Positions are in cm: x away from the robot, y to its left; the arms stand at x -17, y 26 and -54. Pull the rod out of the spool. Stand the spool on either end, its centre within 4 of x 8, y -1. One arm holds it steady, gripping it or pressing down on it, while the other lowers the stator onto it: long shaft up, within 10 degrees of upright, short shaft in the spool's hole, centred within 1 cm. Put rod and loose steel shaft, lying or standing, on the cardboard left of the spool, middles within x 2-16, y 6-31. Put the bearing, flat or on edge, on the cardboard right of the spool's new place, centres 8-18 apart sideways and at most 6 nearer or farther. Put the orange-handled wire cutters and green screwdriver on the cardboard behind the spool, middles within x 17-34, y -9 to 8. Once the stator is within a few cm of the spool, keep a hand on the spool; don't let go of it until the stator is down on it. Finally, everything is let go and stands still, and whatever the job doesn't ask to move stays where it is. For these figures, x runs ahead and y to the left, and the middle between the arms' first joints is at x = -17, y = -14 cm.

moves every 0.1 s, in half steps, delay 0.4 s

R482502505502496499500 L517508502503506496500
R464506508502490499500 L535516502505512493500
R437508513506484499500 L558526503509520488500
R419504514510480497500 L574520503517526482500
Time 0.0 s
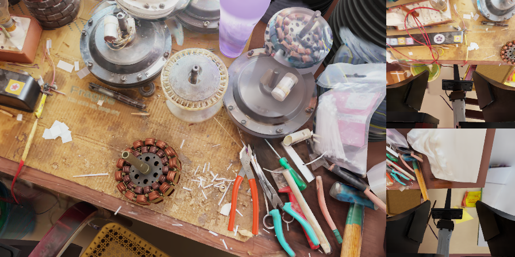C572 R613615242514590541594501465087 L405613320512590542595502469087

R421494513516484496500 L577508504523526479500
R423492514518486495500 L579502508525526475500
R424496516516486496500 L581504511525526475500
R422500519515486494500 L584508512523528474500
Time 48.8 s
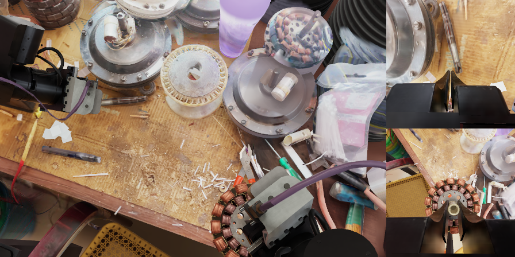C572 R520636262452560565580498560015 L447682325562577517485532406002

R492484511507500505490 L489458506499486503500
R492484511507500505490 L490458515504490503500
R492486511507500505490 L490460519508492502500
R492486511507500505490 L491460521510494501500
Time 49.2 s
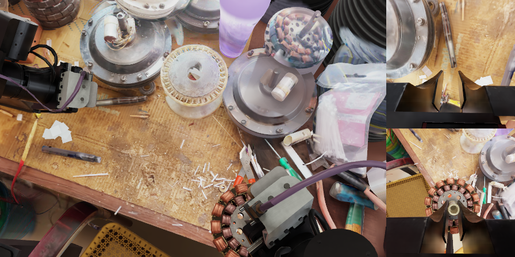C572 R520636262452560565580498560015 L445678321560579514492523403028

R492486511507500505490 L493462520510494501500
R492484511507500505490 L493462520510494501500
R492486511506500506490 L494466519510496501500
R492486511506500506490 L493480513508496502500
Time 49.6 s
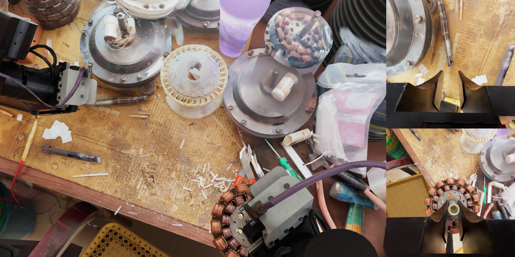C572 R520636262452560565580498560015 L444677320559579513495519402028

R492484511507500505490 L492494506
R491484509507500505490 L492502502
R492486511507500505490 L496504500
R492486511507500505490
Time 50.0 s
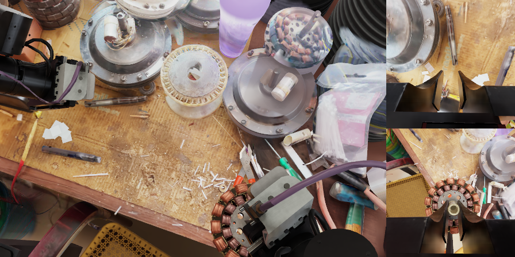C572 R520636262452560565580498560015 L445673322560578516497523403028

R492484511507500505490
R491486509507500505490
R492486511507500505490 L512508498496492497500
R492486511507500505490 L524516494495484496500
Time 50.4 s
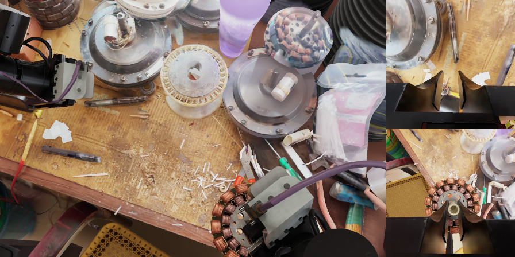C572 R520636262452560565580498560015 L444672322558579517497524403028

R492486511507500505490 L535526493494480494500
R491486509507500505490 L543536491494478492500
R492486511507500505490 L537538494493482495500
R492484511507500505490 L531540499495486496500
R492486511507500505490 L525544505496492497500
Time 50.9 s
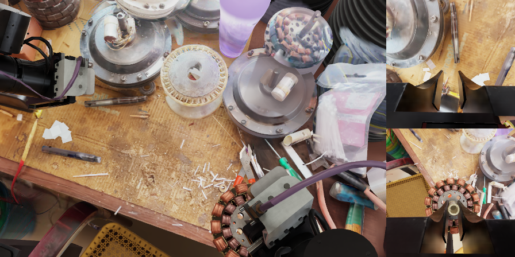C572 R520636262452560565580498560015 L444673323558579519503522402028

R491486509507500505490 L522550502
R492484511507500505490 L522552499
R492486511506500506490 L521550498
R492486511506500506490 L520550496
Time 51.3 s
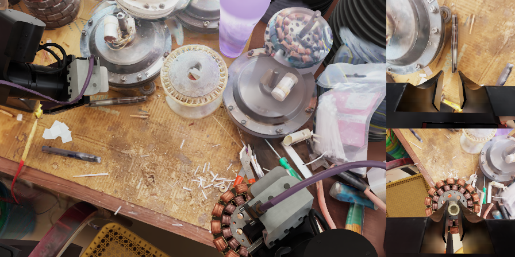C572 R520636262452560565580498560015 L449674322559577523511520403028

R491484509507500505490 L520548496
R491484509507500505490 L515544494
R492484511507500505490 L510538493
R492486511507500505490 L507534492496502502490
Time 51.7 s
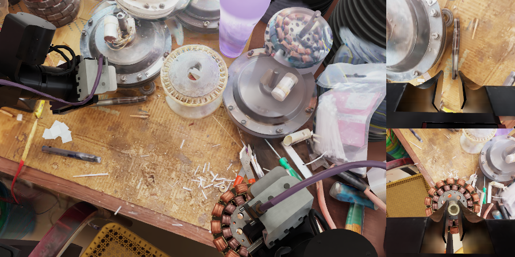C572 R520636262452559565580498560015 L452678324559577524513520403028

R492484511507500505490 L504536491496502502489
R492486511507500505490 L504536491497502504475
R492484511507500505490 L503534489497502504481
R492484511507500505490 L503534489497502504493
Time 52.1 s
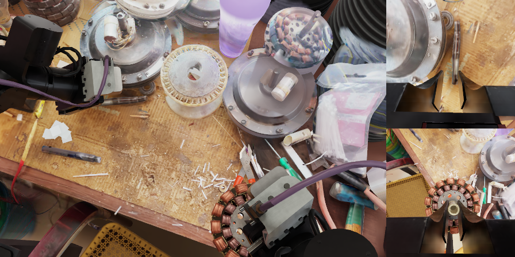C572 R520636262452559565580498560015 L454679324559577524514520403027

R492486511507500505490 L504534486495502503500
R492486511507500505490 L503522485495504503500
R492486511507500505490 L502504483495504503500
R492486511506500506490 L497474477
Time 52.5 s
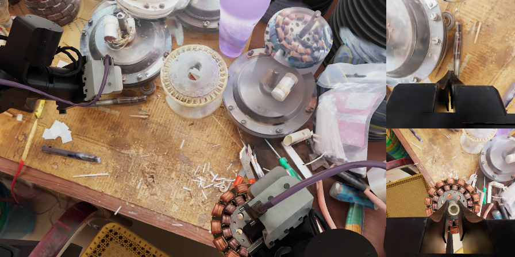C572 R520636262452559565580498560015 L454679325559577525514520403000

R492484511506500506490 L493454470
R491484509507500505490 L492438468
R491486509507500505490 L494428472
R492486511507500505490 L497442481
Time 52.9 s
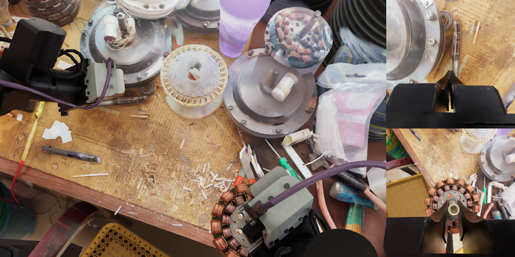C572 R520636262452559565580498560015 L454681324559578524513520403000

R492486511507500505490 L500460491
R492484511507500505490 L501472497
R492484511507500505490 L502474499
R492484511507500505490 L504472503
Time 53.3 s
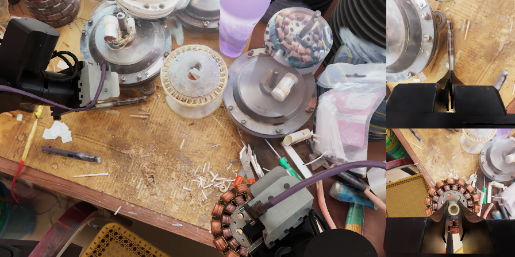C572 R520636262452559565580498560015 L453676320558578522512518402000

R492486511507500505490 L505472504
R492484511507500505490 L506474506505500497500
R492484511507500505490 L505480504
R492484511507500505490 L503490501
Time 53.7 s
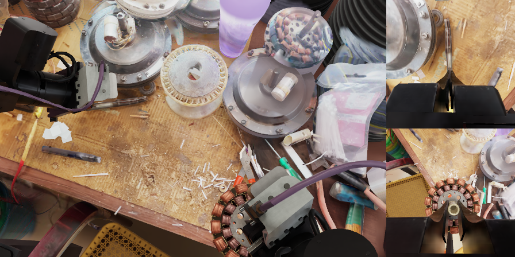C572 R520636262452559565580498560015 L452675318557579520512517402000

R492484511507500505490
R492484511507500505490
R491486509507500505490
R491486509506500506490
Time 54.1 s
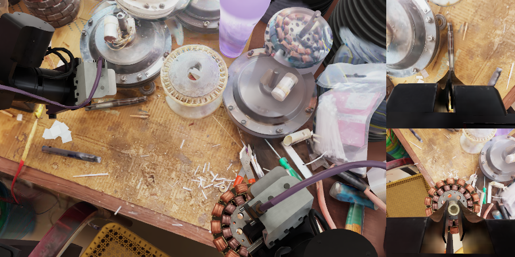C572 R520636262452559565580498560015 L453672319558578522512519402000

R492484511506500506490 L497512506495496498521
R492486511507500505490 L491524514489490497521
R491486509507500505490 L492534515485488497530
R492486511507500505490 L497544515482490496515
R492484511507500505490 L508548511486494496509
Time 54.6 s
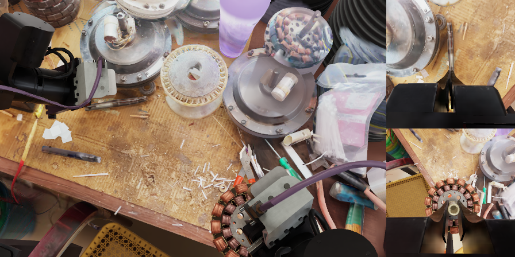C572 R520636262452559565580498560015 L453671319558578522512518402002

R492484511507500505490 L517544507490498494500
R492486511507500505490 L524538507494500494500
R492484511507500505490 L523538506494502494500
R492484511507500505490 L520536503494502494500
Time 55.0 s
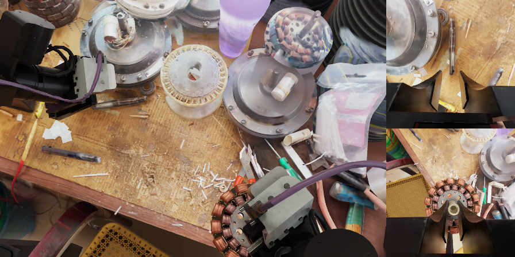C572 R520636262452559565580498560015 L451674320556580521517514402034

R491484509507500505490 L519534501495504496500
R492486511507500505490 L520534499497504495500
R492486511507500505490 L519534497495504496500
R492486511507500505490 L518538495495502496500
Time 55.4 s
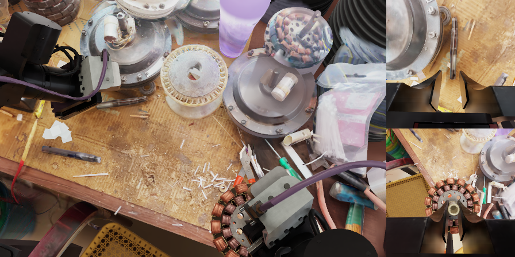C572 R520636262452559565580498560015 L452678321556580521519512403034

R492486511506500506490 L515540494494502497500
R492484511507500505490 L511538492495502498500
R492484511507500505490 L506536490493502499500
R491486509507500505490 L504534491493502499500
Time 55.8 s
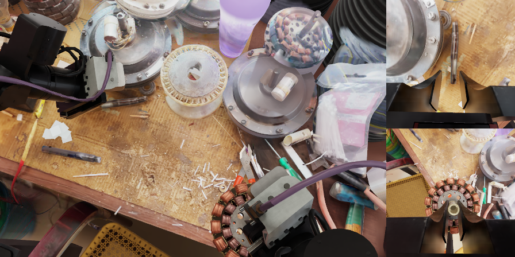C572 R520636262452559565580498560015 L454679322557579522519513403034

R492486511507500505490 L500534491493502499500
R492486511507500505490 L500534491493502499500
R492486511507500505490 L500534491493502499500
R491484509507500505490 L499530489494502501500
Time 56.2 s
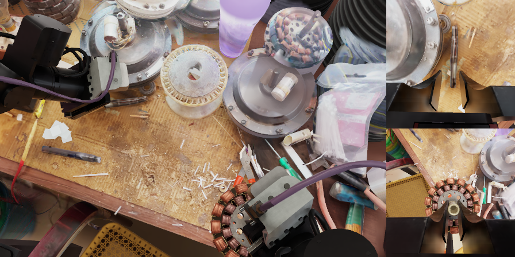C572 R520636262452559565580498560015 L456680322558579522519513403034

R492486511506500506490 L499520489
R492486511506500506490 L500510491
R492484511507500505490 L503502496
R491484509507500505490
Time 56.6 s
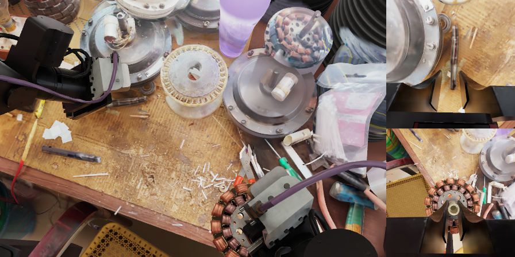C572 R520636262452559565580498560015 L456682323558579521519512403034

R492486511507500505490
R492484511507500505490
R492486511507500505490
R491486509507500505490 L499504498500500500486
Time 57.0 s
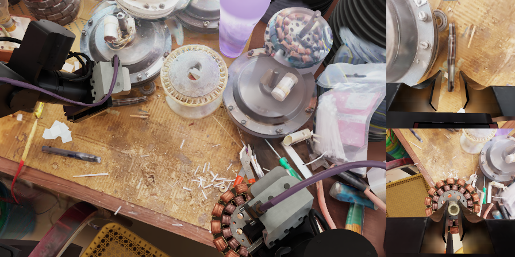C572 R520636262452559565580498560015 L456684322558579520519511402034

R492486511507500505490 L499506498500500500486
R492486511507500505490 L499506498500500500471
R492486511507500505490 L500504500500500500479
R492486511507500505490 L500500500500500500487
